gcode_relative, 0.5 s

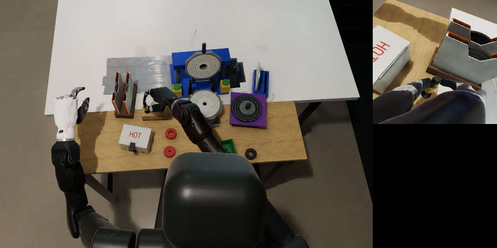R 521 218 104, -7 75 -66, 92 30 24, 13, tips -19 89 180, -20 123 189, -27 87 128, -44 92 126, -64 97 121. L 479 396 240, 83 -35 -44, 54 26 80, 31, tips -2 102 164, -4 156 169, 13 111 115, 30 104 112, 46 110 111. Camera -16 42 1180, 40 1 -92, 5 -100 1

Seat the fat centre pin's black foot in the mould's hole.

T1 G91 G1 X-2.5 Y-1.4 Z-0.1 A0.7 B0.4 C-0.1 S0.0
T2 G91 G1 X0.0 Y0.0 Z0.0 A0.0 B0.0 C0.0 S34.6
